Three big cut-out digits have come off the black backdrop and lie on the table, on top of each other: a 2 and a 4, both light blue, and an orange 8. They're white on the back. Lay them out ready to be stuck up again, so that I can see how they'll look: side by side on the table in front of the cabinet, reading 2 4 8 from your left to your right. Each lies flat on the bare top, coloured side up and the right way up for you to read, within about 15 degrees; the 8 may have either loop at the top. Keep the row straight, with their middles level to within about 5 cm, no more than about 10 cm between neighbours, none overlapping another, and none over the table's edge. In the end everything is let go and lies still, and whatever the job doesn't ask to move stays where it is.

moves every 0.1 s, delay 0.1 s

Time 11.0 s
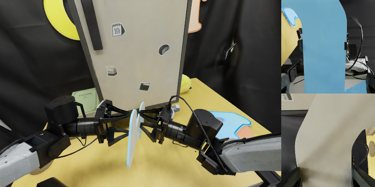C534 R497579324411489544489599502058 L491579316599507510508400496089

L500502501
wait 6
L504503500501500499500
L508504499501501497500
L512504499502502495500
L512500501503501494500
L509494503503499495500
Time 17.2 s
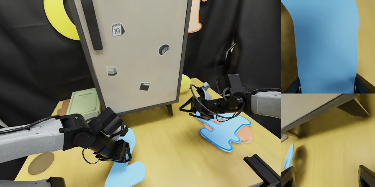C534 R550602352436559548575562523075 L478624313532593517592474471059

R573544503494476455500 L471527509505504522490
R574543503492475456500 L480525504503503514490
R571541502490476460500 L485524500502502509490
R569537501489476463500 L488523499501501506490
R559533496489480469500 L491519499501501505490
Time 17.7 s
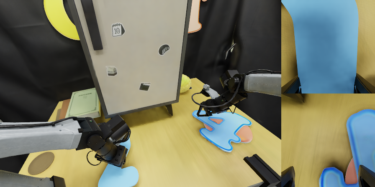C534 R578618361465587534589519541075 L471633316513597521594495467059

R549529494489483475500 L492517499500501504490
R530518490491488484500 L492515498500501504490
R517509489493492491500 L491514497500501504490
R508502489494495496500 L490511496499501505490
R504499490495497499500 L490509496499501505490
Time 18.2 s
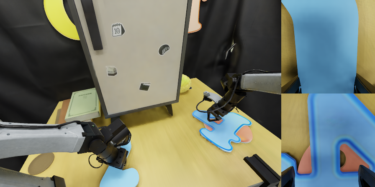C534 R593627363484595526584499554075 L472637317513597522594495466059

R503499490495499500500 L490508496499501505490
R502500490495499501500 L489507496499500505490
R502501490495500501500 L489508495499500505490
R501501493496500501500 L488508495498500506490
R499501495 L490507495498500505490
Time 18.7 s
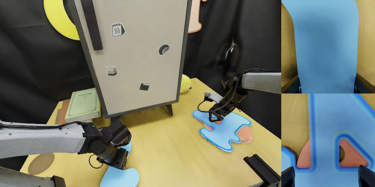C534 R594626361485596523583499556075 L471637317513597522594495466059

R498501497 L493504496499501504490
R499501499 L494502497
L496501497
L498500498
hold
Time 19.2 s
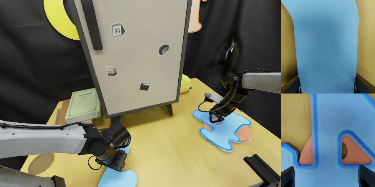C534 R594626360485597521583501556075 L469639316510597522594498466059

hold
R500509501 L500499500500500500530
R500519502 L500499500500500500530
R500528501 L500499500500500499526
R500534500500501501500
R500530500 L501497500
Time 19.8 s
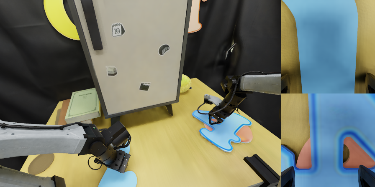C534 R594631360485597520583502556075 L469639316509597522594499466087

R500522502 L501495500
R501515503 L501491500
R500512502 L502487501
R500510500 L504483502
R499508499 L506481504
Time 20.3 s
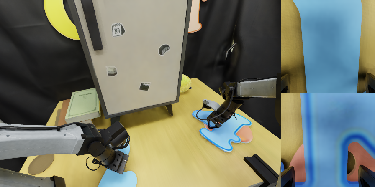C534 R594638360485597521583501556075 L468637315507598520594500465087

R499506498 L506482504
R499505498 L505484503
R499505497 L505485503
R499505496 L505484503
R499505497 L506485504
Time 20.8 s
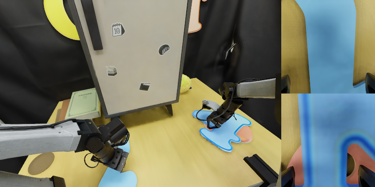C534 R594639361485596521583501556075 L468633315507598520594500465087

R499503497 L506487504
R499503497 L506490504
R499503497 L506492503
R499503497 L506492504
R499503497 L507492505501499497500
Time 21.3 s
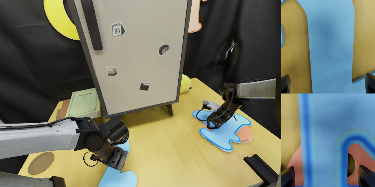C534 R594639361484596522583501556075 L468631315507598520594500465087

R499503497 L506493504
R499503497 L504496502
R499503497
R499503497
R499503497
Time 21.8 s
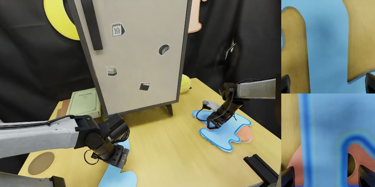C534 R594639361484596522583501556075 L469630316509597521594499465087

R499503497
R499503497
R499503497
R499503497499501500460
R499503497499501500460
R498503496498500500460
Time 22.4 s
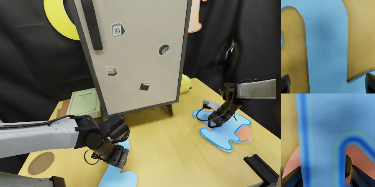C534 R594639361484596523583500555053 L469630316509597521594498465087

R499503496498500500460
R500503496498500500460
R500503497498500500460
R500502497
R499502497
R500502497
R500502497
R500502497
R500502497
R500502497
R500502497
R500502497
R500502497
R500502497
R500502497
R500502497
R500497497 L500488501501501499500
R500492497 L500475501503501498500
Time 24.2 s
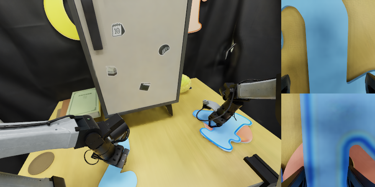C534 R594639361484596523583500555048 L469629316509597521594498466087

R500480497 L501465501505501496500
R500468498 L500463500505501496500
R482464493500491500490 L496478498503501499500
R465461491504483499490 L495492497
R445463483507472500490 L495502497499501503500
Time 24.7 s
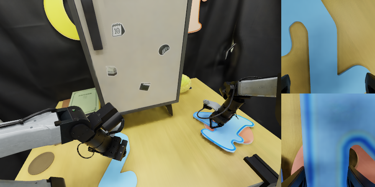C534 R592637356483597514582506556049 L471617317517595527594493465087

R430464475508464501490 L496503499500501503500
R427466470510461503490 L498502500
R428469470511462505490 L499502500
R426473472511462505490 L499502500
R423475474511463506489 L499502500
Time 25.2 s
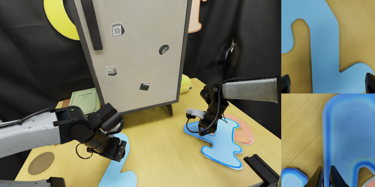C534 R567633339478598499551512585008 L470617316516595527594494465087

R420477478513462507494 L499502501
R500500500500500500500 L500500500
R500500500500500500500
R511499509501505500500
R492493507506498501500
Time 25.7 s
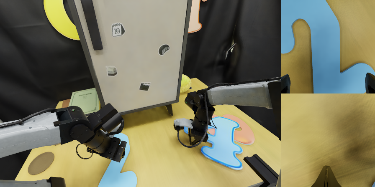C534 R555635329480597487531519593000 L470617316515595527594495465087

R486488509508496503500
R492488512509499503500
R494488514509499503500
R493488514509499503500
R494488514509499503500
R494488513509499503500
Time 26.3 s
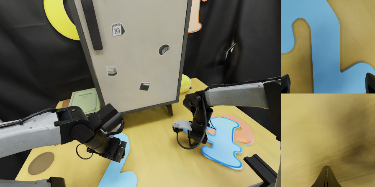C534 R554635328481597485529520594000 L469617316514595527594496465087

R495489511507500503500
R496493508505500502500
R497498504
R498499503
hold
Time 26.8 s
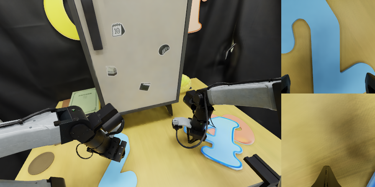C534 R553633331479598492528514595000 L470617316515595527594496465087

hold
hold
R504485501500506500540
R508471502501512500540
R519452501502524499540
R529440498501534498540
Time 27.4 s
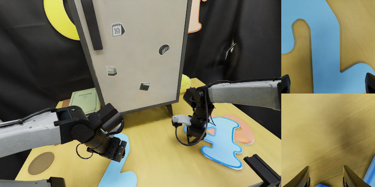C534 R552628332478598496532511594042 L470617316515595527594496465087

R541449497497546496540
R548464496493552494533
R551488497488556493517
R552501499487558492507
R552510504488558492500
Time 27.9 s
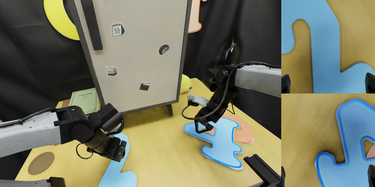C534 R566610335482598508578509562097 L470617316515595527594496465087

R552516508488559492500
R553524510488559493500
R554528510489559493500
R552530510491556493500
R549530512493553493500
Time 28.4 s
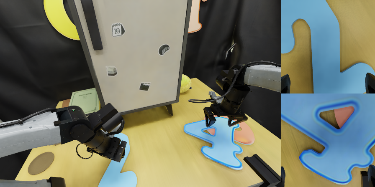C534 R584615338493600504600507495097 L470617316515595527594496465087

R541529512495545494500
R535529511496537494500
R524521507498525495500
R515515505498515496500
R510510502498508496500
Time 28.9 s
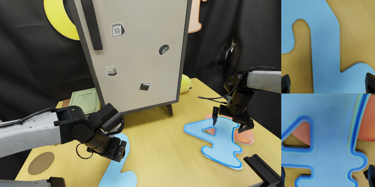C534 R595623342498600501587503450097 L470617316515595527594496465087

R509509500498504497500
R509509499498503497500
R508509499497502497500
R507509498497501497500
R505507498498501498500
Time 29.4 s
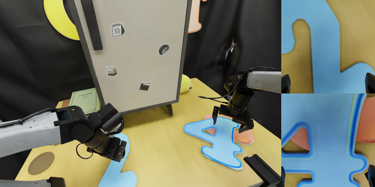C534 R596624342499600501584501446097 L470617316515595527594496465087

R503503499
R502501498
R500501498
R499501497
R499500498
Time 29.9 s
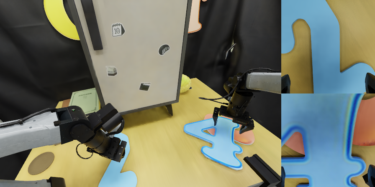C534 R598625342501600500584499445097 L470617316515595527594496465087

R499500498
hold
hold
R499498500
R499498500
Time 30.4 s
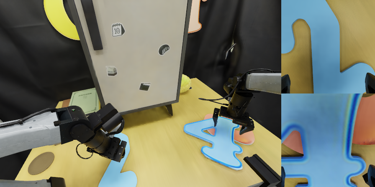C534 R598626342501600499584499445097 L470617316515595527594496465087

R499498500
R500508501
R500517501502501500500
R500517501
R501518503
R501515507504502500500
R501517506503502500500
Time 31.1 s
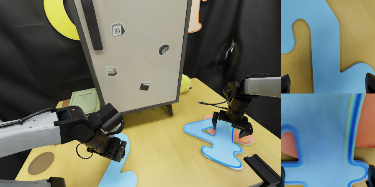C534 R598631341501600500584499445097 L470617316515595527594496465087

R501516505
R501514505
R501514504
R501516502
R501514502
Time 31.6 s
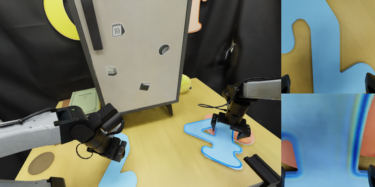C534 R598635341501600503583500444097 L470617316515595527594496465087

R500514502
R500514502
R500512500
R500510500
R500508500
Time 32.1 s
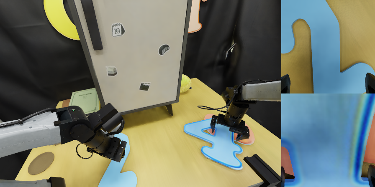C534 R598637342502600503583500444097 L470617316515595527594496465087

R500507500
R500507500
R500507499
R499506499
R499504500
